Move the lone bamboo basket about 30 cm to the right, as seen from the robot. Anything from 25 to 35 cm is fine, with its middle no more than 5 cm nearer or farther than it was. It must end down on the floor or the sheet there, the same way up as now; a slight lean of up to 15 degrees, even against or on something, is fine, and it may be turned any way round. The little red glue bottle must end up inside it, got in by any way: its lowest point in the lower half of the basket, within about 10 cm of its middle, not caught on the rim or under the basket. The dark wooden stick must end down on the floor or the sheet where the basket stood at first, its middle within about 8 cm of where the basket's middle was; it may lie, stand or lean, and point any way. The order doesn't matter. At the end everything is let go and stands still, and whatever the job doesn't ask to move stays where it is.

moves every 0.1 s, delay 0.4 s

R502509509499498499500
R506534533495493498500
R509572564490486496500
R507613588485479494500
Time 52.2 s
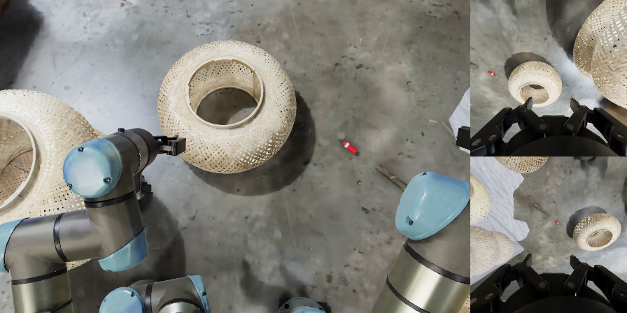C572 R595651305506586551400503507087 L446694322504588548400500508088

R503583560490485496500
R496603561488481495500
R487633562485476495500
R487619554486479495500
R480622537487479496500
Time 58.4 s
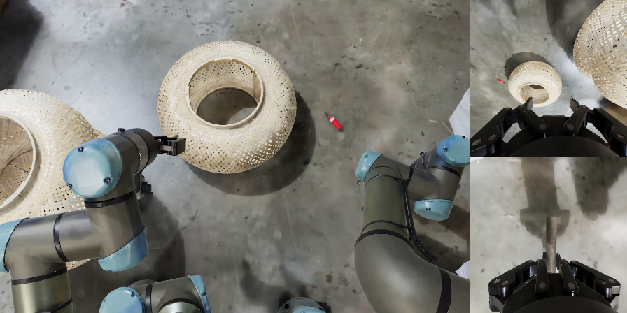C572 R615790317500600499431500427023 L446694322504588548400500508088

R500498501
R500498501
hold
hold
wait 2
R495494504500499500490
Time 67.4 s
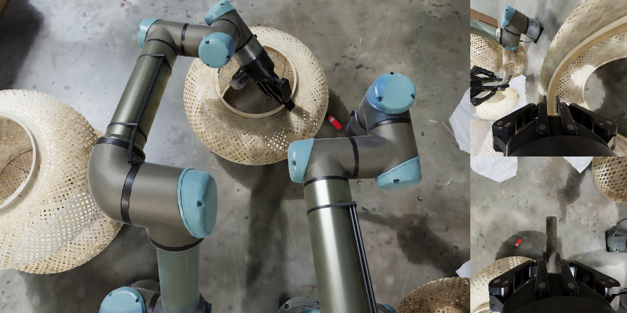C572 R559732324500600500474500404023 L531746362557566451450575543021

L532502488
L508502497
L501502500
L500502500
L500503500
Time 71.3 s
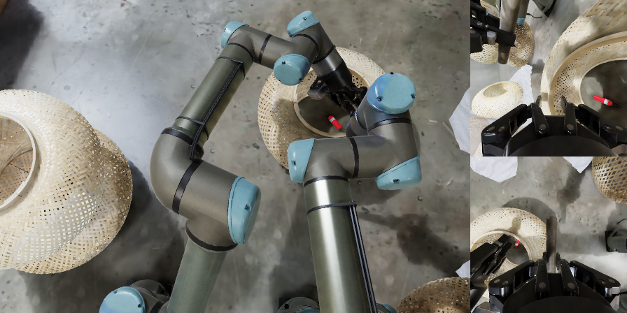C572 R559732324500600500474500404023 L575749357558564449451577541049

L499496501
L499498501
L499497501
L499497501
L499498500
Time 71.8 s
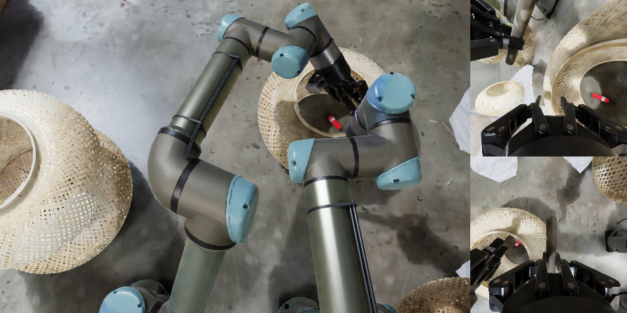C572 R559732324500600500474500404023 L573746358558564449451577541049

hold
hold
hold
hold
L496492503
L483469508502499498500
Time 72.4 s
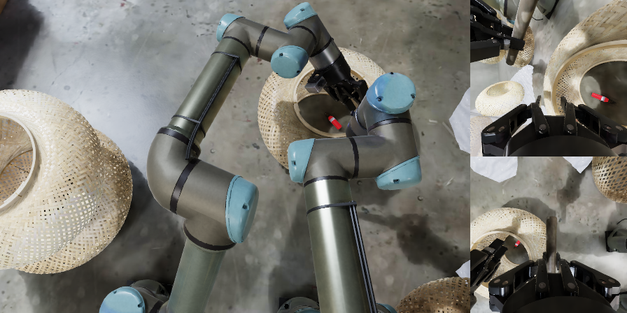C572 R559732324500600500474500404023 L573745358558564450451577542049

L465436514504498497500
L446404514506497495500
L432383509507496495500
L421370498508496494500
L448414495506497497500
L446414485506497497500
L439407472507496497500
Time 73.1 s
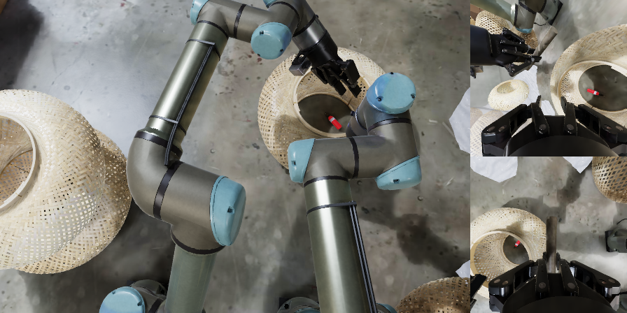C572 R559732324500600500474500404023 L559720362562564454453576544049

L446418475506497496500
L453427467506497497500
L455429459506497497500
L446414445508496497500
L462439452506497497500
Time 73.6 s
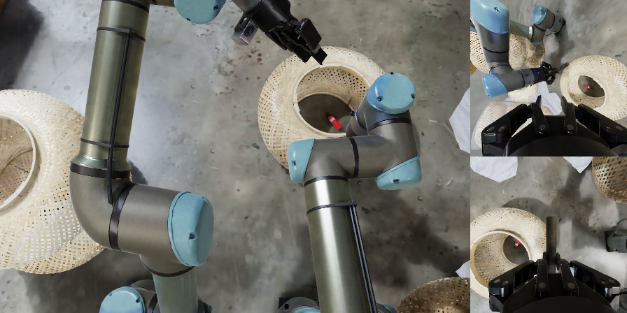C572 R559732324500600500474500404023 L529673356568565466455574550049

L477464469503498498500
L491484486
L498496498
hold
hold
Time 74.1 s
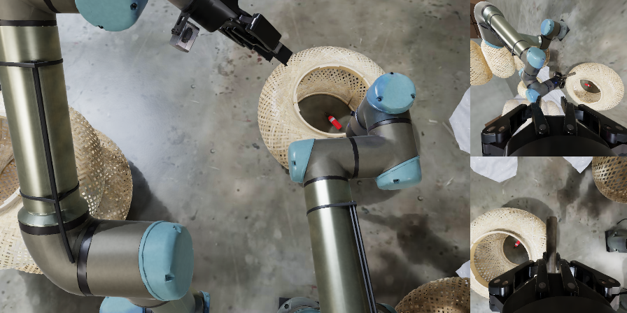C572 R559732324500600500474500404023 L510643337572564475456571555049

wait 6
R493501509500495500490
R472503531500485500490
R440508560500470500490
R406515581500458500490
R379523586500450500490
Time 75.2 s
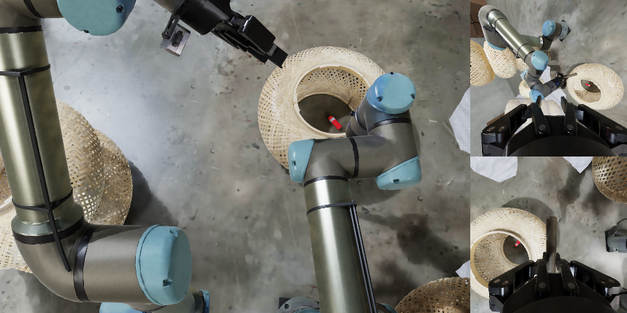C572 R559732324500600500474500403023 L508640335573564476456571555049

R415517554500467500490
R409522544500467500490
R400527538500465500490
R378534541500459500490
R420524521500474500490
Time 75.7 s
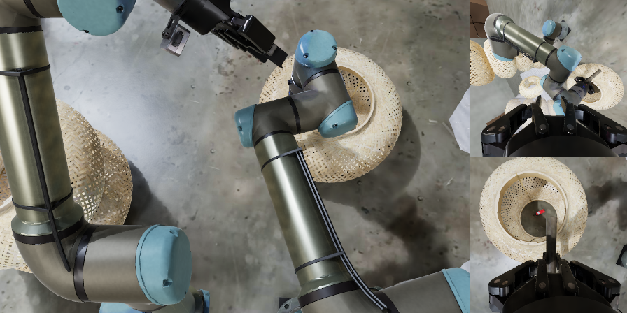C572 R519739356500600500534499406023 L508640335573564476456571555049

R463511508500488501490
R491503502500497501490
hold
hold
hold
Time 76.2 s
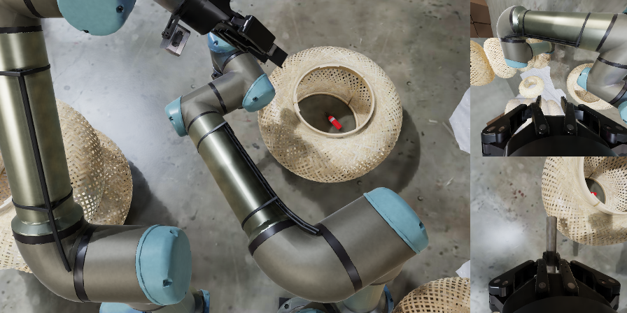C572 R484749368500600500569499428023 L508640335573564476456571555049

hold
R497511506500501500490
R489541518500504500490
R482578529500507500490
R480602532500508500490
R483601525500508499490
R489574515500506499490
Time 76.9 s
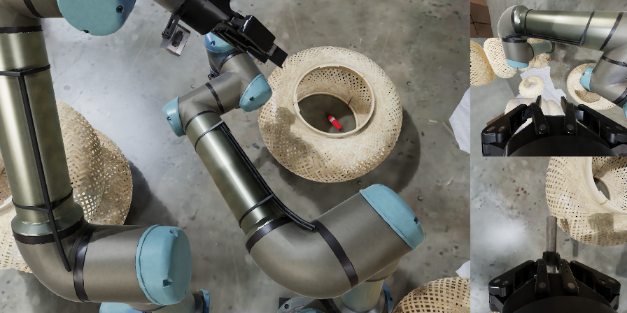C572 R481754371500600500569500428023 L508640335573564476456571555049

R496536506
R500510501
hold
hold
hold
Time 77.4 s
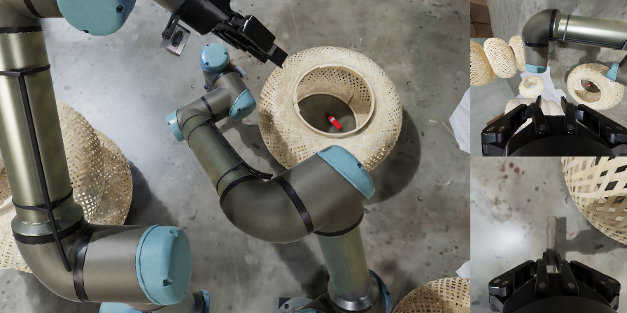C572 R475789381500600500561500421023 L508640335573564476456571555049

R500506499
R500511499
R500515500
R500515500
R500513500
R500510500
R500506500
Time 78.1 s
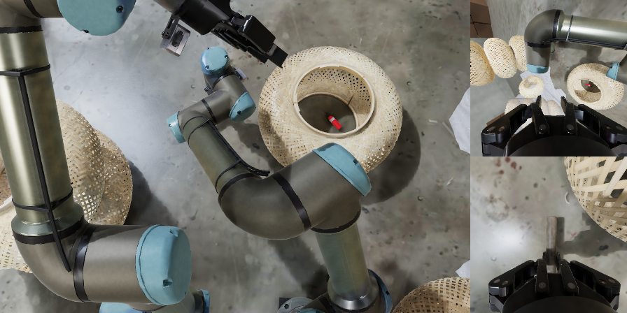C572 R475793381500600500561500421023 L508640335573564476456571555049

R500504500
R500502500500500500525
R500502500500500500525
R500501500500500500525
R500501500500500500517
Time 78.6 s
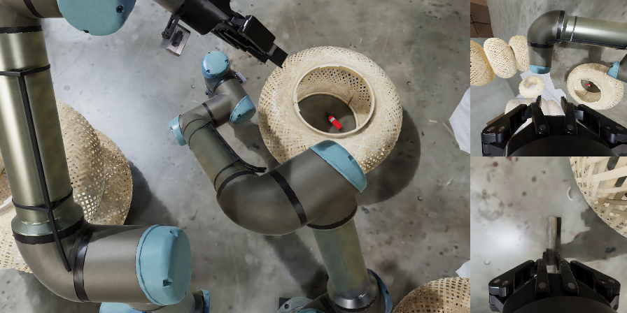C572 R475797381500600500561500421023 L508640335573564476456571555049

R500496500500500500505
R500492500
R500486500
R499482501
R499486501
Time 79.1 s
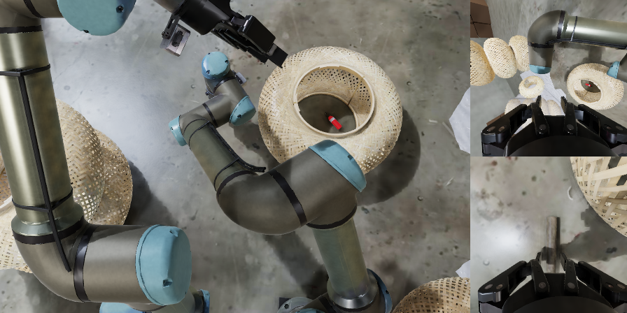C572 R475798381500600500561500421048 L508640335573564476456571555049

R499486501
R499484501
R499486501
R499486501
R499485501
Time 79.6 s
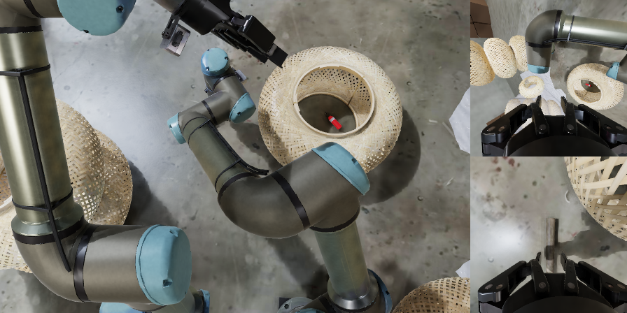C572 R475793381501600500561499421048 L508640335573564476456571555049

R499486501
R499492501
R499497501
R499497501
R499498501
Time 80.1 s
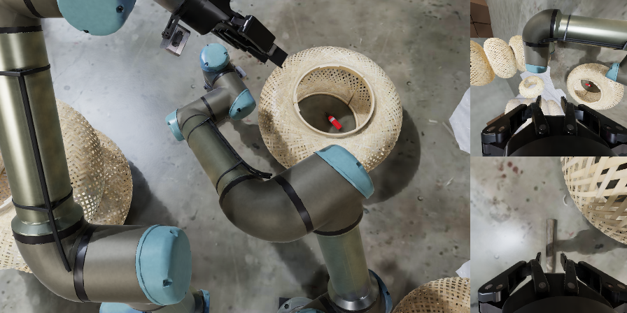C572 R475788381501600500561499421048 L508640335573564476456571555049

hold
hold
hold
hold
R500479501
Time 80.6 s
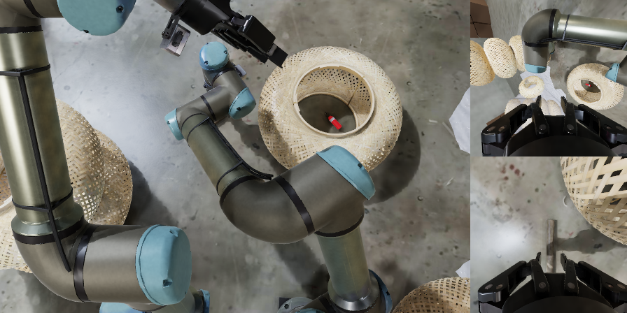C572 R475787381500600500561500421048 L508640335573564476456571555049

R500441501
R500425500
R501451499
R501486499
hold
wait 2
